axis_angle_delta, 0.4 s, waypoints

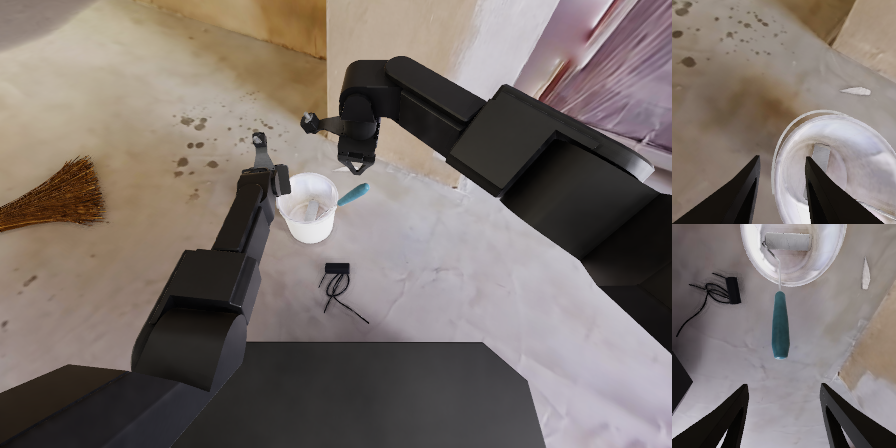R 636 -22 364, 7 -6 -100, 98 -17 8, 54. L 695 182 231, 71 3 -70, 9 -99 5, 35. Base. Camera 219 26 826, 50 0 -87, 0 -100 0

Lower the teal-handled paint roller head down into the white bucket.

right position: 0.1 -0.1 0.0; rotation: -0.62 -0.51 -0.60 0.1; gripper: 5.5
left position: -0.1 0.1 -0.2; rotation: 0.48 0.88 0.07 0.2; gripper: 3.5
